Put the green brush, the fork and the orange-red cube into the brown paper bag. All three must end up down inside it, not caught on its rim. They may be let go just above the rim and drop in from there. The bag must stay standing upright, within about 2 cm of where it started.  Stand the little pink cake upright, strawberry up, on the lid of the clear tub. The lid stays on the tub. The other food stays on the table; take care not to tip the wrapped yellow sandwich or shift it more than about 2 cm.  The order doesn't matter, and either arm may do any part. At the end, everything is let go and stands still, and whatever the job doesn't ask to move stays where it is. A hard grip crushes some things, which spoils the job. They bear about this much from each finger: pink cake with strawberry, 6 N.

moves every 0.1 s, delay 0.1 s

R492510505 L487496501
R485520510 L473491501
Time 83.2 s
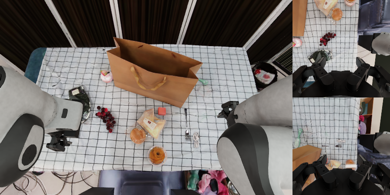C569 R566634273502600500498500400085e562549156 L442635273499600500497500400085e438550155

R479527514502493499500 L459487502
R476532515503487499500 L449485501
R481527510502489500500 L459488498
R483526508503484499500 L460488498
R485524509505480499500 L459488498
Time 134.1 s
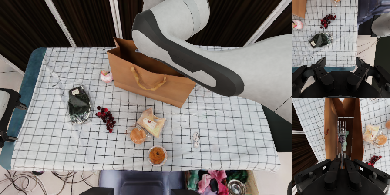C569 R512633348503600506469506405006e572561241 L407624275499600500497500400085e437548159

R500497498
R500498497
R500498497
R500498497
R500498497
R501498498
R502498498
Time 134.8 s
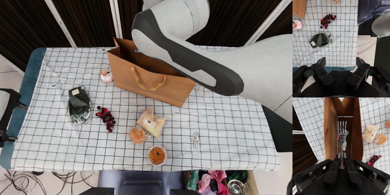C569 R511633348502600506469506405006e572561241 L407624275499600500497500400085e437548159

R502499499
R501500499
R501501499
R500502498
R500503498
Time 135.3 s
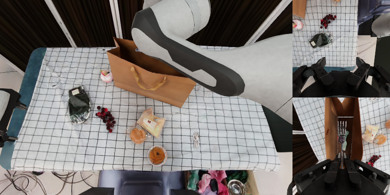C569 R512632348502600506469506405006e571560241 L407624275499600500497500400085e437548159

R500502499
hold
hold
hold
hold
R501500500501500500528 L504507511
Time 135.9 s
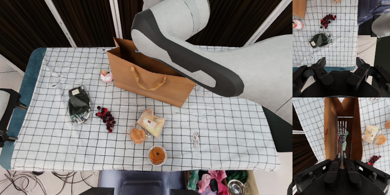C569 R512633348502600506470506405006e571560241 L407624275499600500497500400085e437548161

R501500500500500500528 L507515522
R501500500500500500527 L511522533
R501500500500500500516 L513527541500500499500
R508488497 L514528545500502498500
R515476495 L513528546499503497500
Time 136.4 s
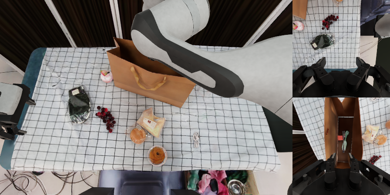C569 R512632348502600506470507405034e571559239 L410631283500600499495499400085e436545169

R522464493 L512525543500503496500
R526457490 L510522540500504496500
R524459488 L508517534500504496500
R522460488 L508518535501505495500
R520462489 L509519538501506494500
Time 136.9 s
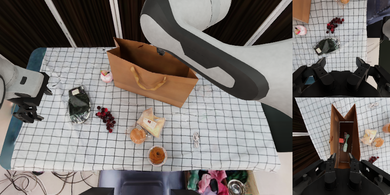C569 R521619346502600508470508405034e572555234 L414640296504600496491496400085e434542186

R513472492 L510522542501506494500
R507482495 L511524544501507494500
R501491497 L512526546501507494500
R498495498 L512526547501507495500
R498496498 L511525547500506495500
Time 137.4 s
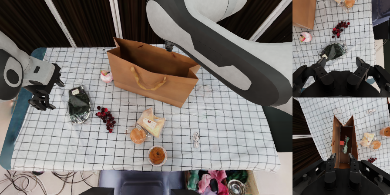C569 R524613344504600508470509405034e571552229 L419649309511599495483497402085e434542202

R498496499 L511524547500506495500
R498496500 L511524547501506494500
R498497501 L512524547501506494500
R499499502 L512523546501507494500
R498501503 L513523547501507495500
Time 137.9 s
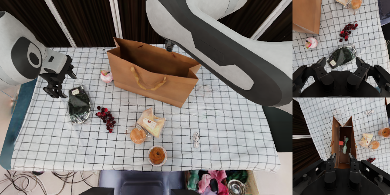C569 R524612343504600507470508405034e571553230 L424658323518598492476496403085e435547221

R498503503 L515522546501507495500
R498503502 L516521546500507494500
R499502502 L516521545500506493500
L516520545499506493500
L514520545500506493500
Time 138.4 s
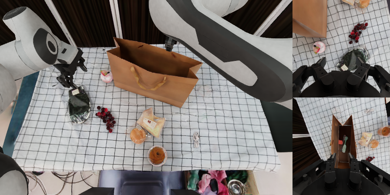C569 R524613344501600506470506405034e573553231 L431667338523597490469497405085e437555237

L514520546500507493500
L513520546500507493500
L513520545500506493500
L514523543500505493500
L514525541500504494500
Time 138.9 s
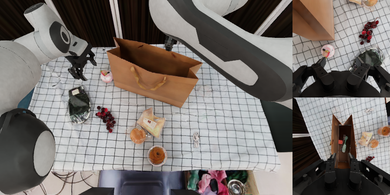C569 R524613344501600506470506405034e573553231 L437677352528595486462498408085e437567251

L510517531501503495500
L509518525501501496500
L508516519501501497500
L508514516502500497500
L506509513502500497500
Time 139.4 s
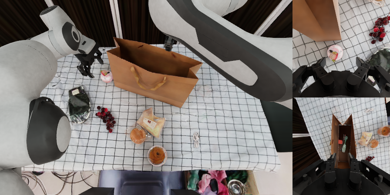C569 R523613344501600506470506405034e573553231 L441686359529594484459497409085e437577260

R502500500 L505508511502499497500
L503507510503499498500
L503506510503499498500
L503506510503499498500
L503505510503499498500
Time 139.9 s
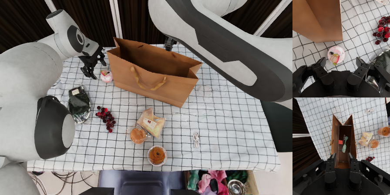C569 R523613344502600506470506405034e573553231 L443691359530594483458496409085e438580262

L503505510503499498500
L502505510504499498500
L502504510504499499500
L501502510504499499500
L500499510504499499500
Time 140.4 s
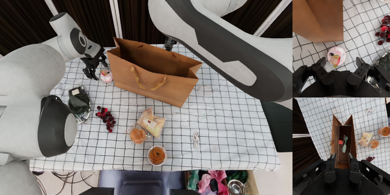C569 R524612344502600506470507405034e572553231 L444694359530594483458496409085e438582263

L500497509503499498500
L500496509503499498500
L500496509503499498500
L500496509503499498500
L499497508503499499500
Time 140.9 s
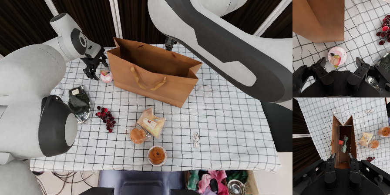C569 R524612344502600507470507405034e572553231 L445694360530594484459498409085e438582263

L499498505
L499499503
hold
hold
hold
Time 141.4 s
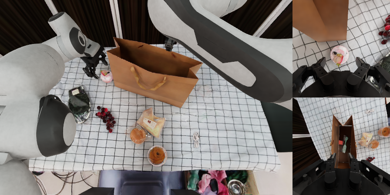C569 R524613344502600506470507405034e572553231 L444693362531594486459500409085e437583263

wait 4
L501506501
L503511503
L505517503
L506521502
L507522501
L507521500
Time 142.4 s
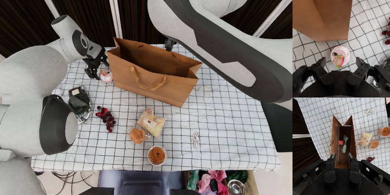C569 R524612344502600506470507405034e572553231 L446699362531594486459500409085e437585264

L507520499
L507519499
L506514499
L505510499
L503505499
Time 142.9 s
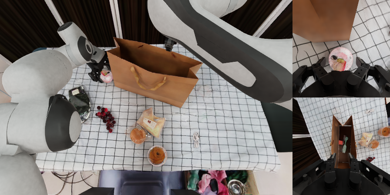C569 R524613344502600506470507405034e572553231 L448705361532594486460500409085e438588266

L502502500
hold
hold
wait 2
L502500500500500500476
L501500499500500500476
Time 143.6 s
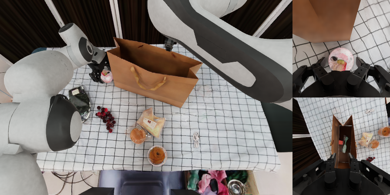C569 R524613344502600506470507405034e572553231 L449706362532594486460500409083e438588266

L500501499500500501478
L498501499500500501494
L498501499
L498501499
L493484501
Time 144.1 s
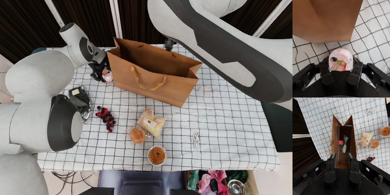C569 R524613344502600506470507405034e572553231 L449706362531594486459500409061e438588266

L487467503
L478446498
L472428491
L471433475
L472446462
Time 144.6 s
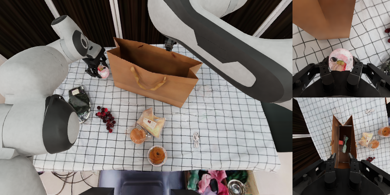C569 R524613344502600506470507405034e572553231 L442692364531594488460502408061e437583263

L479467457
L485483447497502500500
L489491442497502500500
L492494451
L497493449
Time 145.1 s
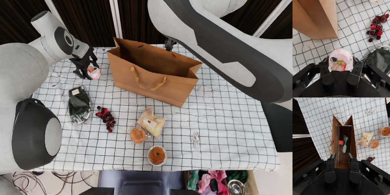C569 R524613344502600506470507405034e572553231 L436686351532594487460501408061e435571255

L502492447
L503491455
L510490452
L517490450
L517491458
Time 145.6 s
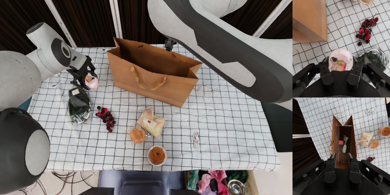C569 R524613344502600506470507405034e572553231 L436686339532594486460500408061e435563248

L523491455
L526491454
L522491461
L526491459
L529491458
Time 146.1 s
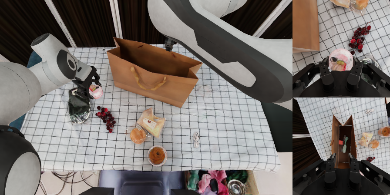C569 R524613344502600506470507405034e572553231 L443686327531594485459500409061e437557240

L525491464
L529491462
L532490460
L527491466
L530491463
